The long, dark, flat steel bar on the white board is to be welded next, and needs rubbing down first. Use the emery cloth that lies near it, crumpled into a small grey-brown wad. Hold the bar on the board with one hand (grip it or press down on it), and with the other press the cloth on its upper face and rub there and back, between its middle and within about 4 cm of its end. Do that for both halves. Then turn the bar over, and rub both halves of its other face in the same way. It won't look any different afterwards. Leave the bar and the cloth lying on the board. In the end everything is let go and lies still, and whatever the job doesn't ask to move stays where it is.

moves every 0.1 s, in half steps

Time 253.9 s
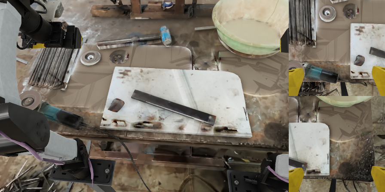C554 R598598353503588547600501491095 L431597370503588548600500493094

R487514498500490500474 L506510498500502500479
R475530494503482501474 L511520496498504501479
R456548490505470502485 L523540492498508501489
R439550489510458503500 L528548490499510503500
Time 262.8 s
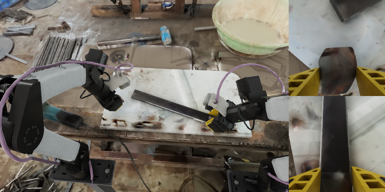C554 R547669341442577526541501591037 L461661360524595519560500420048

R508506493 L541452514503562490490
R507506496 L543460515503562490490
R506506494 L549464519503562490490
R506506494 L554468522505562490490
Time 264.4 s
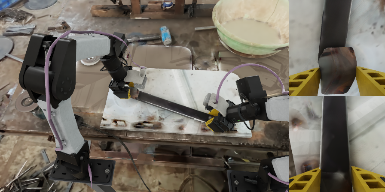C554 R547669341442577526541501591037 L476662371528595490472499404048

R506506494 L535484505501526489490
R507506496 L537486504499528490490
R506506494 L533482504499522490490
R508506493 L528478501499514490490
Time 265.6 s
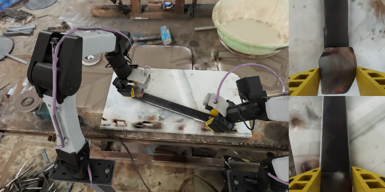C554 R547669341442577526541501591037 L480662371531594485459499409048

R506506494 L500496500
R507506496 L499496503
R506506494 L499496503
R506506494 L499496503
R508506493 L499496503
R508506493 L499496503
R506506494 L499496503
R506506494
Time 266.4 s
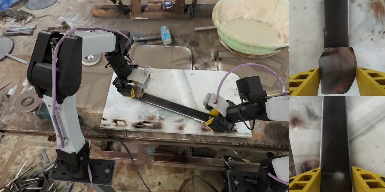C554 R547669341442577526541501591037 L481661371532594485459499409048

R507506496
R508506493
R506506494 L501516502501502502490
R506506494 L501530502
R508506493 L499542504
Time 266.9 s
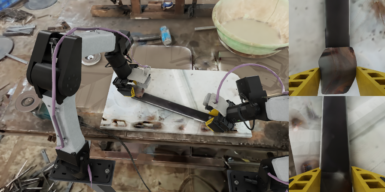C554 R547669341442577526541501591037 L481661372532594486459501409048

R508506493 L499552503
R506506494 L496550499
R506506494 L495546498495502504490
R507506496 L490548495494502508490
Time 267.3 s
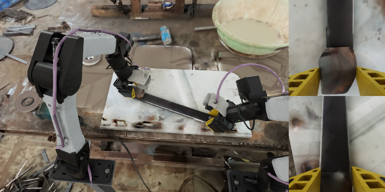C554 R547669341442577526541501591037 L481664372532594487459502409048

R506506494 L486552490491502511490
R508506493 L502548482491502510490
R508506493 L518542477489504506490
R506506494 L545536465491504503490
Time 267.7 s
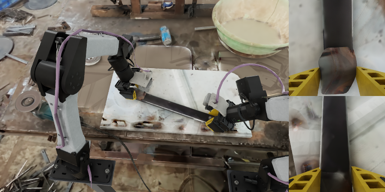C554 R547669341442577526541501591037 L483666371531594485457500410048

R506506494 L562534460491502503490
R506506494 L562532460491498503490
R508506493 L567532460491496503490
R508506493 L567532460492492503490
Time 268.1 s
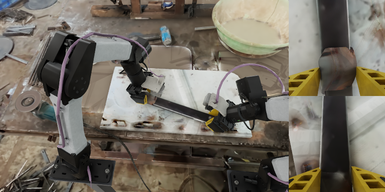C554 R547669341442577526541501591037 L494666365530594484454499411048

R506506494 L564532463492492503490
R506506494 L567532462492492503490
R506506494 L569532461493492504490
R506506494 L563532468495492504490
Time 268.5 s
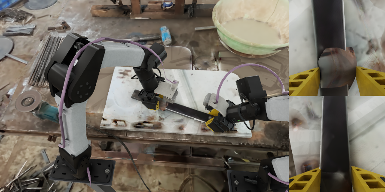C554 R547669341442577526541501591037 L505667357530594482454498411048

R508506493 L565526473497492503490
R508506493 L568520483499492503490
R506506494 L560522490499492503490
R506506494 L549522494501492502490
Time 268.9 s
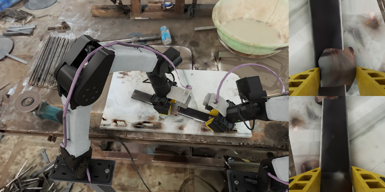C554 R547669341442577526541501591037 L514667353530594481454497411048

R507506496 L497528510501490510490
R506506494 L453534523504488518490
R506506494 L448536526504490518490
R508506493 L428536531501492516490
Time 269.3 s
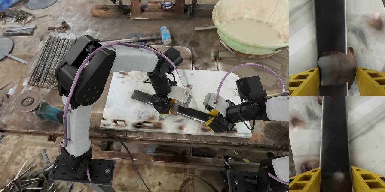C554 R547669341442577526541501591037 L514667354530594483457497410048

R508506493 L412534532501496516490
R508506493 L400536534502496518490
R506506494 L392534535502498518490
R507506496 L388532532501502516490
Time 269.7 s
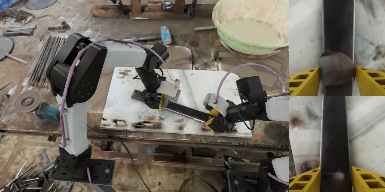C554 R547669341442577526541501591037 L505667361531594485460499408048

R506506494 L395532526500502517490
R506506494 L391530527498504518490
R508506493 L392530524497506516490
R508506493 L401530519497506516490
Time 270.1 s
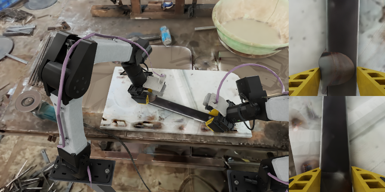C554 R547669341442577526541501591037 L494667367531594487461500408048

R508506493 L401528519496506514490
R506506494 L405526518496506514490
R507506496 L417524511496506514490
R507506496 L433522508496506512490
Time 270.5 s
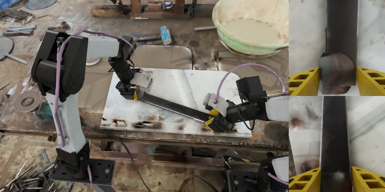C554 R547669341442577526541501591037 L482667372531594487461501408048

R506506494 L479520488494508506490
R506506494 L518518473491508503490
R506506494 L548520462490506501490
R508506493 L570520453490504501490
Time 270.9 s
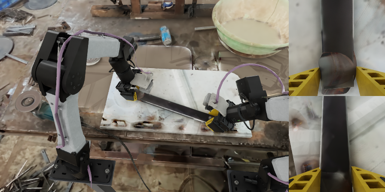C554 R547669341442577526541501591037 L484667370530594485457500410048

R508506493 L569520455490502501490
R506506494 L569520460492496501490
R506506494 L570522463494494502490
R509506495 L567522468494492502490
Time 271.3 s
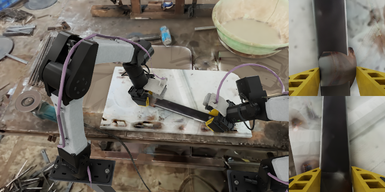C554 R547669341442577526541501591037 L496667363530594483454498411048

R508506493 L573522466496492501490
R506506494 L574522468496492501490
R506506494 L570522476496492501490
R506506494 L566522482497492503490
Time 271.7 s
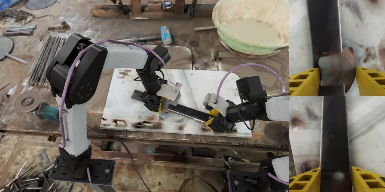C554 R547669341442577526541501591037 L507667356530594482454497411048

R506506494 L556522489499492503490
R506506494 L548522492499492503490
R506506494 L533522497499492503490
R509506495 L530522500501494504490
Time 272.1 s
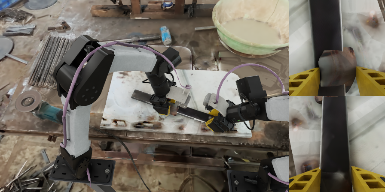C554 R547669341442577526541501591037 L514667353530593481455497411048

R508506493 L524522502501494504490
R506506494 L523522505
R506506494 L515512512504494501490
R506506494 L503502522508494499490
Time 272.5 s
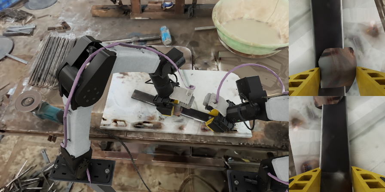C554 R547669341442577526541501591037 L517666352531593482456497410048

R508506493 L501504521506494500490
R506506494 L502504518506496500490
R506506494 L501504516506496500490
R506506494 L501504516506496500490
R508506493 L501504516506498500490
R508506493 L501504516506498500490
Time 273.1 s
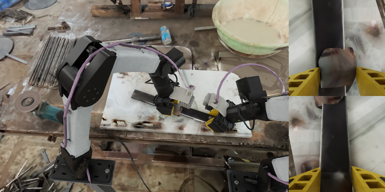C554 R547669341442577526541501591037 L517667352530594482457497410048

R506506494 L501504515506498500490
R506506494 L500504513
R508506493 L499504509
R508506493 L499504504
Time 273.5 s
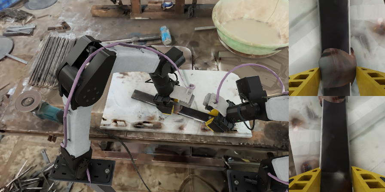C554 R547669341442577526541501591037 L517667354531594485457500410048

R506506494
R506506494
R506506494 L499504498
R506506494 L499504496
R508506493 L499502498
R508506493 L499502498
R508506493 L499502498
R506506494 L499504498
R506506494
R507496496497502497540 L499488498498500501523
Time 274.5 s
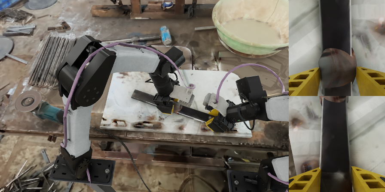C554 R547669341442577526541500591040 L517667354531594486457500410048

R506488494496500495540 L499474498498500501523
R503464497494502487536 L494448502495500491521
R494442496490500482500 L487428505491500480500
R469430508489500480500 L460430512487500475500
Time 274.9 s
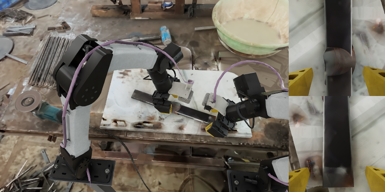C554 R548668340448583522542501591078 L516664355532593484459499409069

R448426528492502482500 L443436519488504472500
R448442526490506484500 L443454513490506476500
R445466530489508487500 L437478507489510480500
R443482530490510489500 L432494500490512482500
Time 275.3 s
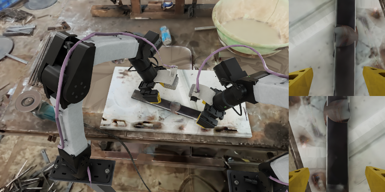C554 R540661344458589518539500592078 L507657363543589483462501407069

R430484537492508490500 L425498504490512482500
R446478533499508496500 L448496497492510484500
R443472538502508499500 L451494498492512484500
R438472540500508500500 L446500497492512484500
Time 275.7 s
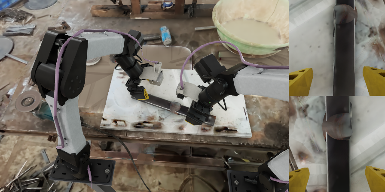C554 R532662347466593515541501591078 L496657368548586481462501408069

R419474547499506498500 L434504504490512482500
R436474537 L448506501489508487500
R451486530501506502500 L458518495487510487500
R464496523499506503500 L470520493489512487500
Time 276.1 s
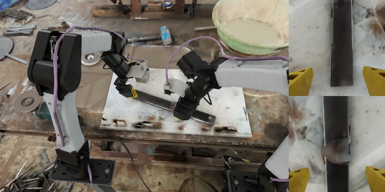C554 R523662352470594514541500591078 L485659371552583479462501408069

R460502524499504503500 L472520497491510486500
R463494521 L477514500492506488500
R470488519503502508500 L492514494494506489500
R475484519506502511500 L504516488495506491500
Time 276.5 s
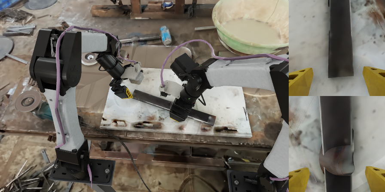C554 R521667353474596511543501590078 L480663373554581477459501409069

R475486519506502511500 L508518487496506493500
R475484519506500511500 L508518487496504493500
R476488517504500511500 L507520485494504494500
R477490514504500511500 L506520481492504494500
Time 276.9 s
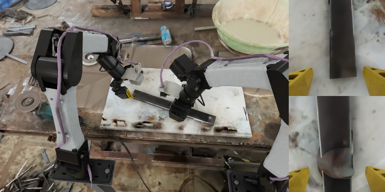C554 R520668353475596512543500590078 L481664374554581477458502409069

R477490514504500511500 L506522481492502494500
R477492514504500511500 L506522481492502494500
R480496511504500511500 L506522481492502494500
R482498508504500511500 L507520483492502494500
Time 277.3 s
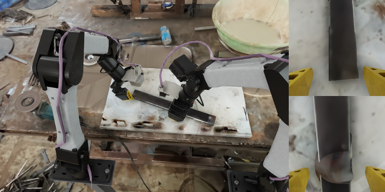C554 R520669354474596513543500590078 L481667374554581477458502409069

R482494508503500509500 L506516481492502494500
R482490508503500509500 L506512479492502494500
R480486511503500509500 L506508479492502494500
R480484511502500512500 L506508479492502494500
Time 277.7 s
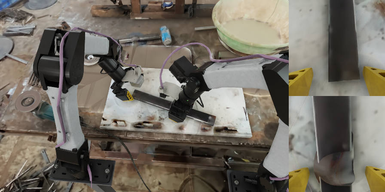C554 R520670354474596513543499590078 L481668374554581477458502409069

R480484509501500510500 L506508481492502494500
R482484508501500510500 L506508479492502494500
R482484508501500510500 L505506484492502496500
R484486508501498510500 L504502488
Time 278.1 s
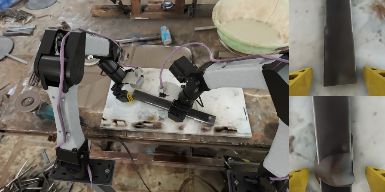C554 R519670354473595513544500590078 L481669372555579475458500409069

R486486507501498508500 L504500492
R489488506502498506500 L502498495
R494490506 L501500496
R499496503 L499500496
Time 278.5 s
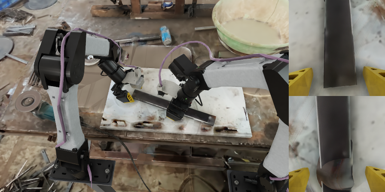C554 R517668355470594514543501590078 L481668372556579474458500409069

L499500496
hold
hold
hold
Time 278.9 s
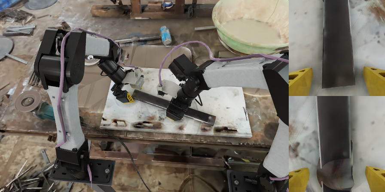C554 R517668355470594513543501590078 L481668371556579474458500409069

hold
hold
R502498499500500500460 L498500501502500499460
R502498499500500500460 L498500501502500499460
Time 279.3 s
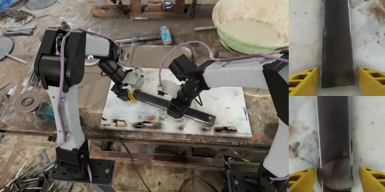C554 R517668355470594513543501590054 L481668371556579474458500409044

R502500499500500500460 L500500500502500499460
R500500500500500500460 L500500500500500500463
R500498500500500500460 L500500500500500500463
R500498500500500500460 L500500500500500500463
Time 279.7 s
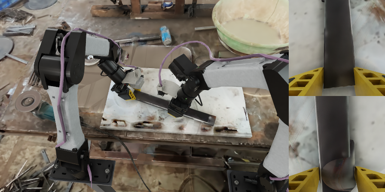C554 R517668355470594513543501590048 L481668371556579474458500409038

R503502497499498498490 L500502500
R504506494
R514518485493498492490
R521530476490498489490
R540534467487500486490
R555538458483500482490
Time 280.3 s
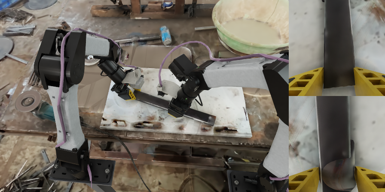C554 R517668355470594513543501591048 L481668371556579474458500409038

R578540444483500481490
R601542430480502479490
R607544425480502477490
R611542424482500479490
